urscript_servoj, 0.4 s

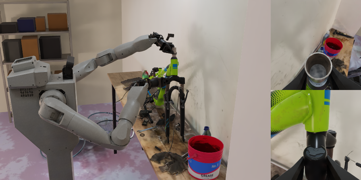R joints -62 -20 50 96 -52 -38 -32, 764 68 416, 93 36 -2, 35 -91 22, 35. L joints 109 35 -83 -50 80 46 49, 827 139 599, 45 -81 -36, -83 -53 16, 34. Torso joints -240. Base. Camera 205 -1832 1067, 16 93 -34, 98 -17 0
servoj([-1.0898, -0.3572, 0.8774, 1.6743, -0.9072, -0.6551, -0.5571]) # right
rq_move(156) # right
servoj([1.9045, 0.6086, -1.4491, -0.8770, 1.3948, 0.7969, 0.8523]) # left
rq_move(157) # left
set_torso([-0.240])
set_base([0.000, 0.000, 0.0000])

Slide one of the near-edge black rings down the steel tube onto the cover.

rq_move(177) # right
servoj([1.9111, 0.6242, -1.4875, -0.9133, 1.4333, 0.7768, 0.8195]) # left
rq_move(255) # left
set_base([0.000, 0.000, -0.0003])
